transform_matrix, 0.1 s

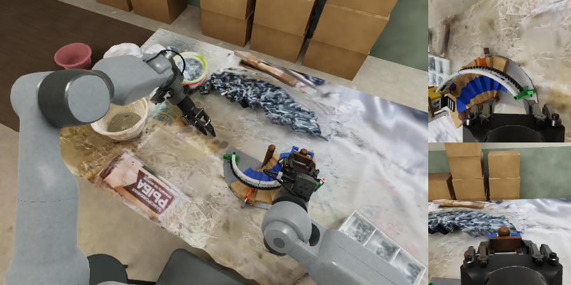R 575 -116 281, 87 1 -49, 0 -100 -1, 54. L 579 195 202, -2 -60 -80, 20 78 -59, 51. Camera 135 -39 949, 47 23 -85, 44 -90 0
right matrix: 0.489 0.004 0.872 0.575 -0.005 -1.000 0.008 -0.116 0.872 -0.008 -0.489 0.281; gripper: 0.054
left matrix: -0.979 0.202 -0.020 0.579 0.173 0.779 -0.603 0.195 -0.107 -0.594 -0.797 0.202; gripper: 0.051

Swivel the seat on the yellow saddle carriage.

right matrix: 0.489 0.012 0.872 0.574 -0.002 -1.000 0.014 -0.114 0.873 -0.008 -0.489 0.282; gripper: 0.013
left gripper: 0.052
